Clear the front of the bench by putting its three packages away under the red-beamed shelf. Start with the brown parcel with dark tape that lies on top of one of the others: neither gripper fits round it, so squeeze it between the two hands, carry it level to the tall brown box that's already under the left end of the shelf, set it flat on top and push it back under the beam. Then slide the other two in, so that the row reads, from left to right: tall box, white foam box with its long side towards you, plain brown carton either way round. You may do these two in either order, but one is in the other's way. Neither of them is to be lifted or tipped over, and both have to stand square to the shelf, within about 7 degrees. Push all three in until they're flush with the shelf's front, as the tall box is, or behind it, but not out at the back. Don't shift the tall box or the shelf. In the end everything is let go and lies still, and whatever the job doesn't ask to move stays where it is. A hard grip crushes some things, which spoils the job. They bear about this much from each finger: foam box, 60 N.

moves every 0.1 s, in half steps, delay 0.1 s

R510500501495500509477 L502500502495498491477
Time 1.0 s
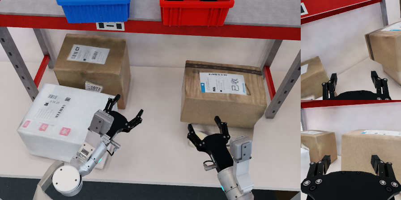C552 R535664357469496595405501469073e572669215 L485661370552498585583523450072e410665244

R521502504492500515477 L506502503488496483477
R535502506487502524485 L511506507481496472485
R543506505482502532500 L513504507476494465500
R553504506480504539500 L515506508473492461500
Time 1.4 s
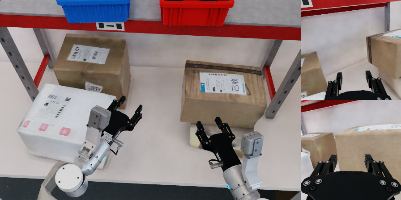C552 R540664358470500595406485470051e572669215 L486661371550499587587504450050e414667244

R557504507479504541500 L517506508471492457500
R559502507479502541500 L515506510471492457500
R561502507479504541500 L513506510471492457500
R561502505479504541500 L515508508471492457500
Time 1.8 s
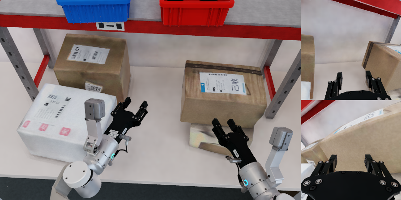C552 R552666359470507595417449477050e570670216 L490662374545503589584464459050e426670242

R561504503479504541500 L515508508471492457500
R563504502477504541500 L515508508469492457500e529500507
R561504501477504541500 L515508510469492457500e518498512
R562502499479504541500 L519502510473494459500
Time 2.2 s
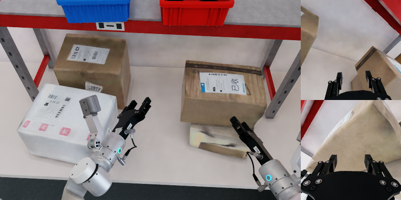C552 R562667359468513594434426488050e568671219 L492664375542509590571434474050e434670242

R562502499479504541500 L519502510473492457500
R562504499479504541500 L515504510471492457500e529496511
R563502500479504543500 L517504510471492457500e518494516
R561502505479504541500 L516504512473492461500
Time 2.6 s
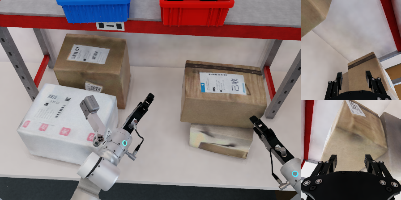C552 R573668358465518592460408503050e566671226 L496665377541516590547412494050e441670243

R557500507480504539500e530486533 L519504510473494459500
R548500514482504534500e549482520 L513502510473494463500e516494516
R544512517481502526500 L511502509476494467500e502494520
R527506521487500524500 L511502507483494476500
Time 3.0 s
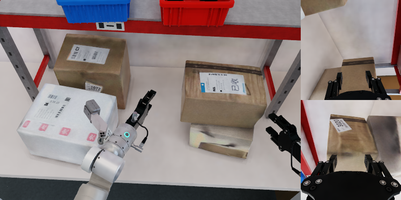C552 R584668359461521590487402517050e570668233 L499666379542521588519403514050e446669246

R523502521488502520500 L511504505485496478500
R516502518492502515500e535484510 L509502505488498481500e488498516
R512500515493502513500e536484502 L503502506490496487500e474498519
R505508505495500505500 L502502504
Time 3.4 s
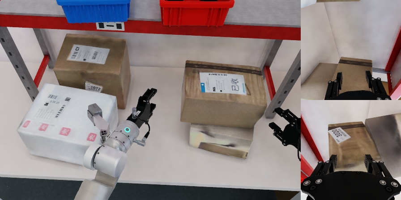C552 R588668363459521589502403524050e575666237 L501666380543524587503403525050e446668248

R500506502 L504500500
hold
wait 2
R498502520 L521506510
R495502541 L543510519
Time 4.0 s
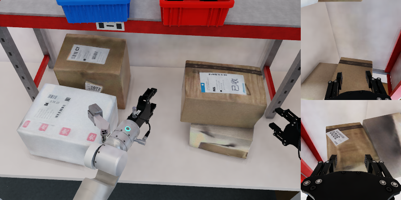C552 R588669364459522588503403526050e577664238 L501666380543524587502403526050e445667250

R491500556 L561512525e505482544
R489502562 L566512528e502478552
R491500543e516478532 L545510521
R490500537e517480526 L540508515
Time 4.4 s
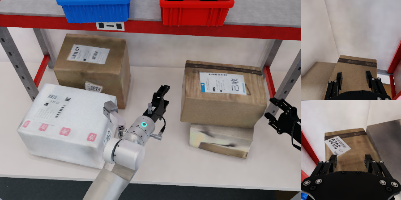C552 R586669376459521588503403525050e578661247 L513669385543524587503403526050e447664258

R497506541 L545508519
R484502530 L546506511e498482536
R475498513 L538500501e486486532
R466502504 L532500498
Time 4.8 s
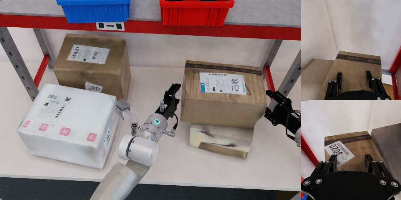C552 R585670381459522589503403525050e579658250 L520670387543524587501404526050e449661262

R466504502 L536498496
R460504501 L539498493
R452506502 L551496490e501484524
R456490499498494500500 L549476486500508498500e487484530
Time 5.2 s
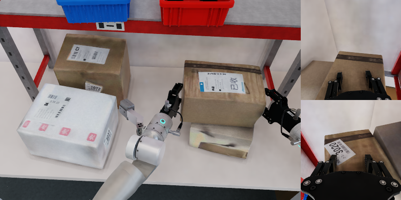C552 R583669382462522590503403525050e577660250 L522671389539525589502404526050e450659265

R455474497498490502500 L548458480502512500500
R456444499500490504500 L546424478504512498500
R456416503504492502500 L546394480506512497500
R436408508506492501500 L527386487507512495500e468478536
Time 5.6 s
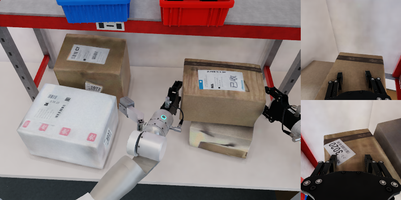C552 R582664381463526589503404529050e576660250 L521667389538528588503404529049e446657269

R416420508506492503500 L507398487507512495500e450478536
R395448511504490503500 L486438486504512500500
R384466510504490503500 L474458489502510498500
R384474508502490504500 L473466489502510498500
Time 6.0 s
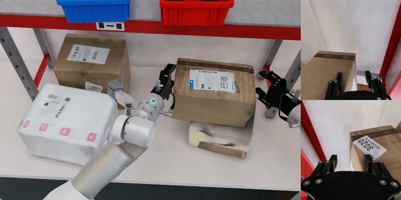C552 R575650383464524590503404526049e572660253 L513652391538525589503404526049e437654274

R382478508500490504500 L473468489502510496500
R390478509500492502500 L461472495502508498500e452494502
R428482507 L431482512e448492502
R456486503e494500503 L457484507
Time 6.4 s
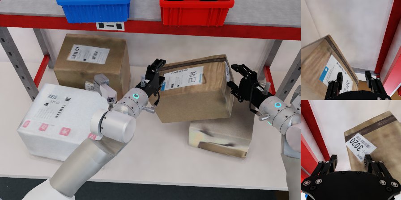C552 R554646385460523589503404526049e565661255 L505646390544525586503404526049e428654274

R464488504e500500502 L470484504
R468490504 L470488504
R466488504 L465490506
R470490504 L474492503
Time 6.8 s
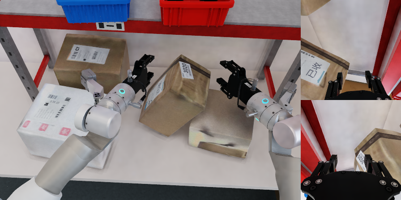C552 R547644386459523589503403526049e563661255 L498643391544524587503403525049e423653274

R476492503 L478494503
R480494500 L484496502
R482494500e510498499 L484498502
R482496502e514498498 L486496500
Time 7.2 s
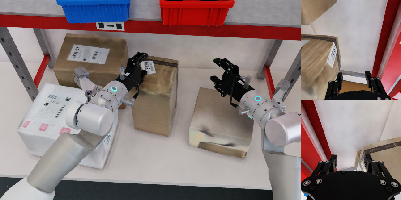C552 R542642386459522588503404526049e562661256 L494642392544524587503403525049e420653274

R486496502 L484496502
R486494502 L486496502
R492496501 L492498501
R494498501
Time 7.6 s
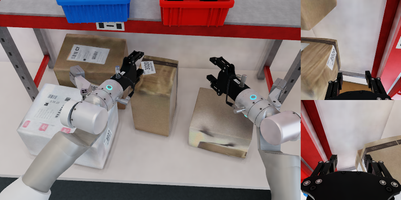C552 R541642387459523588503403526049e563661256 L492641392544524587503403525049e419653274

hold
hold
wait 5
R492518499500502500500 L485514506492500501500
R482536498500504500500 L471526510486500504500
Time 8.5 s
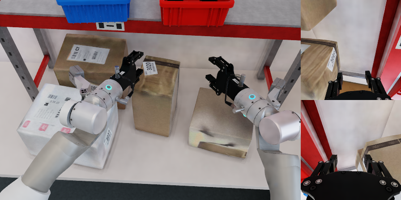C552 R540642387460522589503403526049e562661256 L492642392544525586503404527049e419652274

R465566496500508500500 L448544522481498508500
R457582497500510500500 L441558525475498509500
R451588496498508502500e488518467 L451568524475498509500
R455586495498508502500e497514472 L468572520477498509500
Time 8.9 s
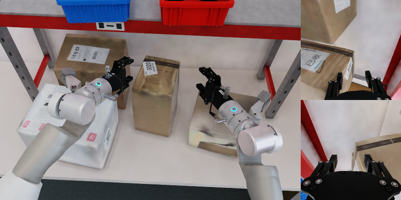C552 R534654387466521591505403524049e558665251 L483653395542541581508409541049e417650276

R465574494498506498500 L486566514479500509500e526498511
R471564495496506498500 L497556508483500506500e529500511
R478544499 L501538508488500503500
R482534498e509500495 L497530506490500503500
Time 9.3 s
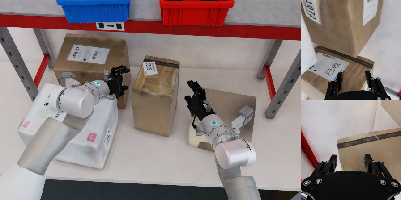C552 R527667387470522593506403525049e556667247 L480666397540554574512416554049e420649278

R492518499e516500498 L500514504
R500508498 L502504502
hold
hold
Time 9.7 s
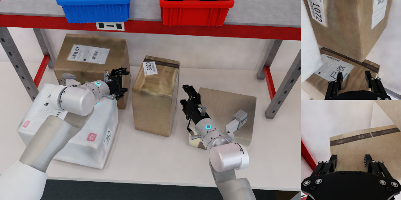C552 R525670386470523593506404526049e557667247 L479668398539556573513418556049e421648279

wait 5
R488506503 L508512497
R476510505 L517524492
R465510506 L527522489
R463504507 L531512488
R461500509e506492515 L535502490
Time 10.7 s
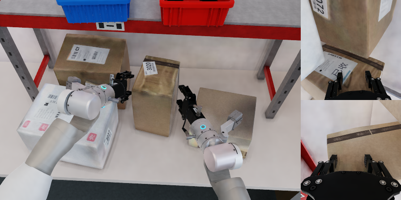C552 R521671388471523593506403526049e556666248 L484671396539556573513418556049e423649278

R461500509e510490517 L535500492
R462500486 L521500477
R461500462500496502500 L515500458
R457498443500496502500 L507500441500508498500
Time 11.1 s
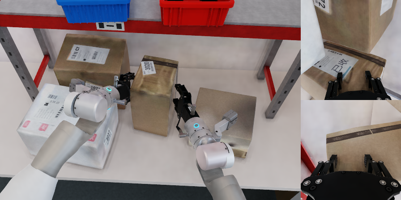C552 R519671388474523594506403525049e557666248 L485671395537557574512418556049e423651277

R454498433500496502500e512518452 L504500431500508498500
R453498429502496502500e516516452 L501500427500508498500
R453498429502496500500 L501502427500508498500
R453498427500498502500 L499504428498508498500e474528449
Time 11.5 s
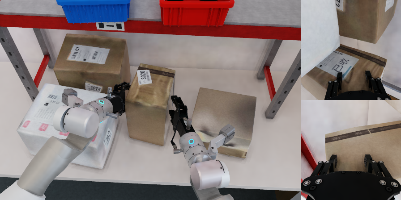C552 R515672376476523594507403525050e558669239 L481671384538556574514418555049e416655269

R455498427 L497504426498508498500e476526449
R455498429 L497504426500508498500
R458498433500496502500e509506459 L498504430498508498500
R466498456e511502476 L506504451498508498500
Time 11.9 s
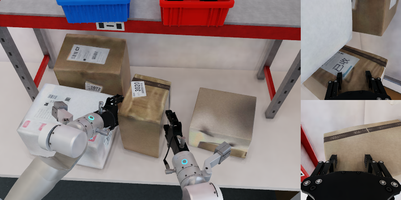C552 R511671361478523595508403525050e559672228 L477670371540556573515418555050e410659260

R469498461 L507506457498508498500
R471498461500498500500 L509504455498508496500
R471498461 L507506455498506498500
R470500467 L507506461498506498500
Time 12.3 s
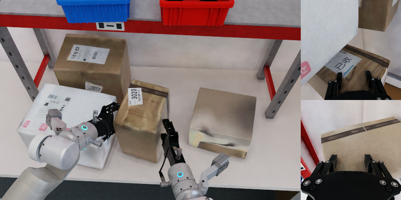C552 R509671356479522595507403524050e560672224 L475670365541556572516418554050e406660255

R473500479 L511506473498506498500
R476500481 L511504476
R475500479 L511504474
R475502479 L511504473
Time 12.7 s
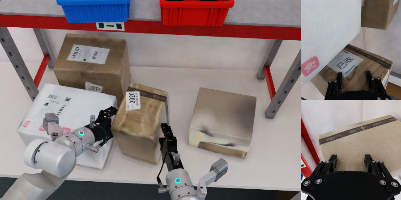C552 R507671352479522595507403524050e560672221 L474671362541556572516418554049e404660252

R475502479 L511504473e504508481
R475502479498496502500 L511504473498504498500e504508481
R478502481 L511504476
R478500487e508498501 L514504482498506498500
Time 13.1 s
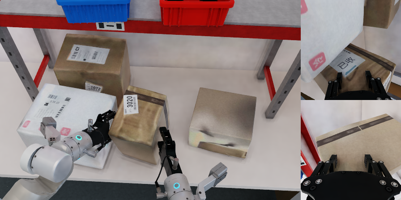C552 R507671349479522595508403524050e561672219 L473671359541556572516418554049e404661249

R479500490e506498503 L514502486498506498500
R481500492 L515502488
R481500492 L515502488
R481500494 L515502488
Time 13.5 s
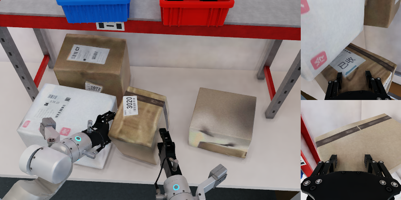C552 R507671349479523595507403525050e561672220 L473671359542556572517418554049e403661249

R481500494 L515502488
R481500494 L515502488
R481500494 L515502488
R475500495 L518502486
R471500495 L522502485
R468500498 L526502485
R466500498 L532502482
R467496494493494505500 L532498480490506499500
R467490490487494508500 L534492478484508500500
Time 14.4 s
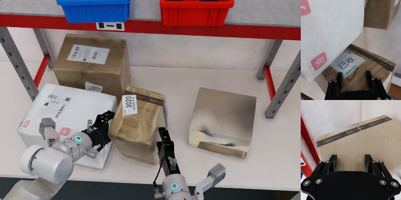C552 R506671350480524595508404526050e560672221 L472671359539558571517419557049e404660251

R469492490479494511500 L534494480478508503500
R469492492475494511500e494498533 L536496482474508503500
R471496493483494510500e501498528 L536502484480508500500
R469500494491492507500 L537508486488508497500e497484529
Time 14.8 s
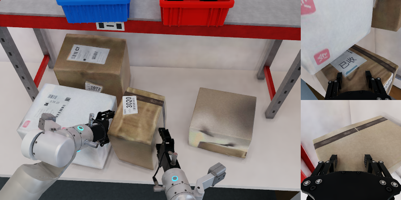C552 R506672349480538590513409540050e559672225 L472671358536570562520429568049e406658258

R469502494495492505500 L536510482489508495500e490484519
R469500494497492504500 L536506480494510497500
R471498491498492504500 L536502480496510497500
R471498491498492504500 L536502478495510495500
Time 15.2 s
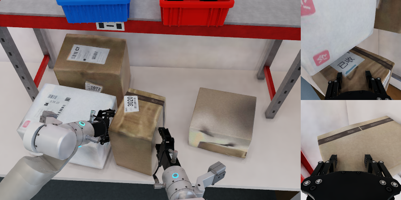C552 R506672349479539590513410542050e560672226 L472672359535571560520431570049e404656261

R471498491498492504500 L536504478495508495500
R471498491498492504500 L536502478497508494500
R471498491498492504500 L536502478497508494500
R471498491498492504500 L536502478497510494500
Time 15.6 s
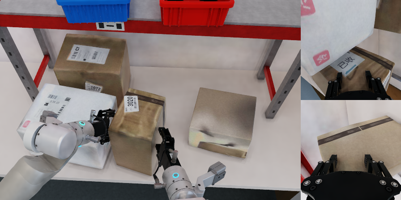C552 R506672350479539590514410542050e560672226 L472672359535572560520431570049e404656261

R471498491498492504500 L536502478495510495500
R468494488498492504500 L535500474495508495500
R468492482498492502500 L532496468495508495500
R467492478500492502500 L532496464497510494500
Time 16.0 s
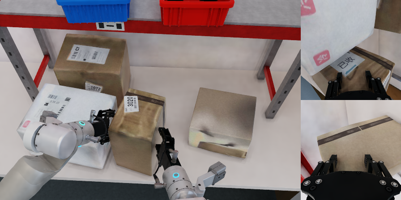C552 R506672349479540589514411543050e560672226 L472672359535572560520432570049e404655261

R463492476500492504500 L530496464497510494500
R463492474500492504500 L528498462497508494500e483496492
R463492474500492504500 L528498462497508494500e481494492
R463494476500492504500 L530500464500510496500
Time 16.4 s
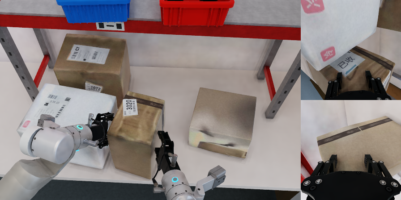C552 R505672346479540589514411543050e560672225 L471672356535572560520432570049e402655260

R465496476500492504500e508498497 L530500464499508494500
R476496483500492504500e514498498 L519500476497508494500
R487496490500492502500 L508500487495508495500
R495496493500494502500 L498500496498508496500
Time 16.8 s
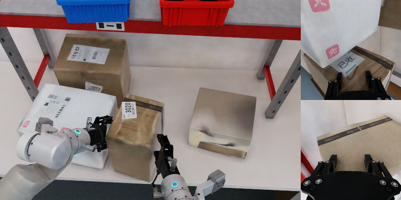C552 R504672344478540589514411543050e562672223 L471672353537572559521432570049e399654258

R505496495 L488500503
R509492509506494501500 L490490517507504495500
R511490523510494499500 L495480529515502490500
R514490535514494496500 L498474536521504487500
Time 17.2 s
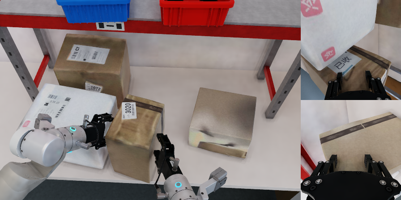C552 R505671345473536589513409540050e565671223 L471669356543566561520427565049e398655257

R515486540516492498500 L499470540525506487500
R516488536514494498500 L499470540525504487500e530528478
R514490533514494496500 L498474536521504487500e538532481
R509494525510496497500 L501482528515502488500
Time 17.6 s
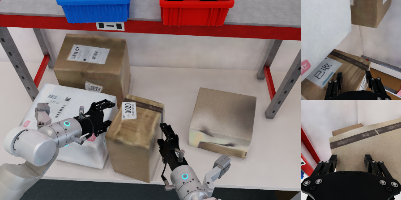C552 R507668352468526591510405531050e567670225 L472662364553550569516415550049e401657254

R510496519506498499500 L495488523511500493500
R503498510 L497496510506500497500
R505502505 L496500502e513510494
Le513510494
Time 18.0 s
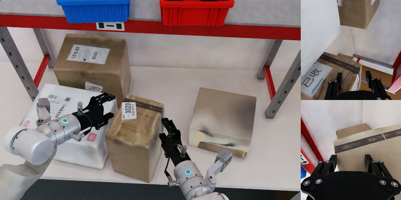C552 R508667354468524592509404528050e568670226 L472660367554545571513412545049e403659253

hold
L496502500
L496502500
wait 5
R498500500500500500522 L506500497
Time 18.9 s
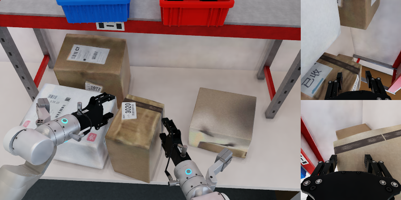C552 R508667355468524592509404528050e568670227 L471660367554545571513412545049e405660253

R498500500500500500522 L513500494
R496500498500500500514 L519500494
R496500498 L521500493e528514497
R506500497 L525492491e534516498
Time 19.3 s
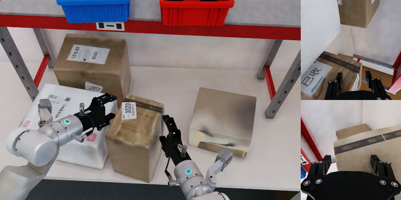C552 R508667355468524592509404528071e568670226 L473661367553545572514412545049e406661253

R515500494 L531484490
R525502491 L535478490
R527504491 L545476487
R529506490 L549476486
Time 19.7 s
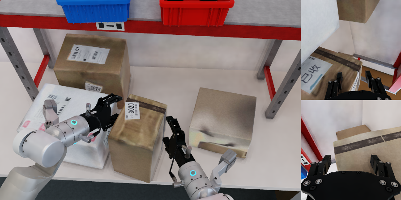C552 R512668353468524592509404528071e571669224 L479658365553546572513412546049e411663253

R527504491 L547478486
R527506491 L546480484
R527506491 L548482484
R529508490 L548484484
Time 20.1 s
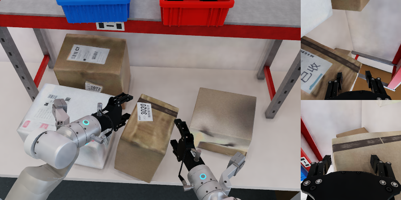C552 R517668352468524592509404528071e574669222 L485655363553545572513412546049e415663255

R529506490 L548486484
R529508490 L546488484
R527508491 L546490484
R527512491 L547492486
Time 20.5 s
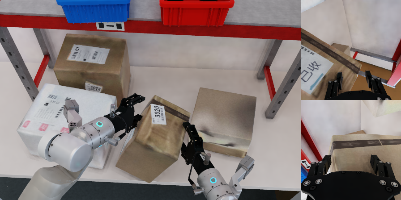C552 R522670350468524592509404528071e577667218 L493653361553545572513412546049e419664257

R527512491 L547492486
R527512491 L546494484
R525512491 L546496484
R529516490 L544498485
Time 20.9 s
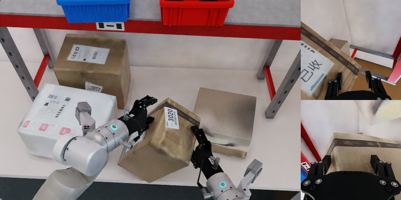C552 R528672349468524592509404528071e580666215 L501652358553545572513412545049e423664258

R533518488 L543500487
R531520488 L533502490
R529522490 L523500493e495494513
R525520491 L512498497e488492514
